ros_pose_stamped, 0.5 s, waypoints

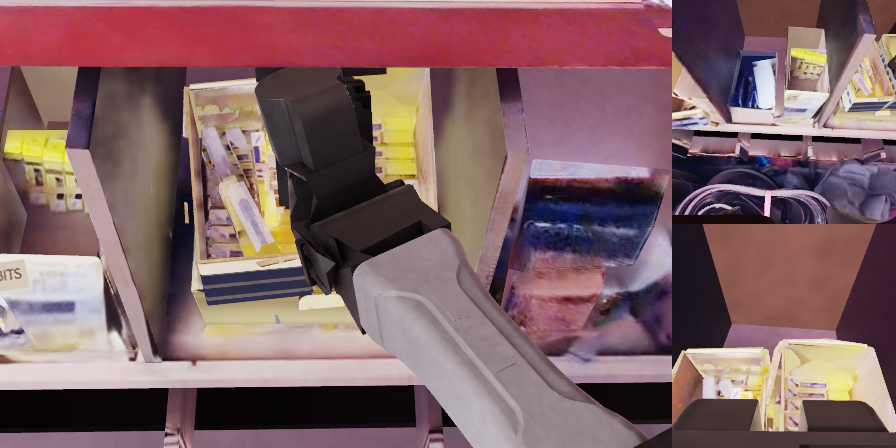R 648 -26 153, 87 0 -48, 1 -100 2, 3. L 333 247 313, 73 0 -69, 0 -100 0, 73. Camera 153 0 829, 53 -4 -84, -7 -100 1
right_pose: {position: {x: 0.6475, y: -0.0256, z: 0.1530}, orientation: {x: 0.862, y: 0.010, z: 0.508, w: 0.003}}
right_gripper: {position: 0.0029}
left_pose: {position: {x: 0.3335, y: 0.2467, z: 0.3133}, orientation: {x: 0.918, y: 0.002, z: 0.396, w: 0.000}}
left_gripper: {position: 0.0731}

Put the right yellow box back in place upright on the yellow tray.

right_pose: {position: {x: 0.6461, y: -0.0273, z: 0.1476}, orientation: {x: 0.866, y: 0.010, z: 0.499, w: 0.009}}
right_gripper: {position: 0.0000}
left_pose: {position: {x: 0.3335, y: 0.2467, z: 0.3131}, orientation: {x: 0.919, y: 0.002, z: 0.395, w: 0.000}}
left_gripper: {position: 0.0737}
